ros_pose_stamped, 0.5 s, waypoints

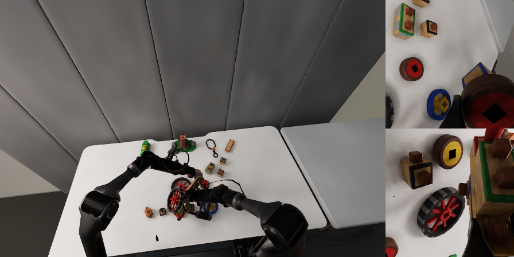R 243 -38 142, 28 62 -74, 6 75 66, 31. L 342 -51 209, -3 -82 -58, -41 -51 75, 52. Camera -75 -47 1007, 65 -4 -76, -9 -100 -3
right_pose: {position: {x: 0.2435, y: -0.0381, z: 0.1415}, orientation: {x: 0.079, y: 0.928, z: 0.344, w: 0.120}}
right_gripper: {position: 0.0308}
left_pose: {position: {x: 0.3422, y: -0.0508, z: 0.2087}, orientation: {x: 0.866, y: -0.195, z: 0.085, w: 0.453}}
left_gripper: {position: 0.0519}

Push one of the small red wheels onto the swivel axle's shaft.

right_pose: {position: {x: 0.2369, y: -0.0209, z: 0.1575}, orientation: {x: 0.033, y: 0.923, z: 0.364, w: 0.122}}
right_gripper: {position: 0.0000}
left_pose: {position: {x: 0.3322, y: -0.0648, z: 0.1978}, orientation: {x: 0.884, y: -0.202, z: 0.078, w: 0.415}}
left_gripper: {position: 0.0116}
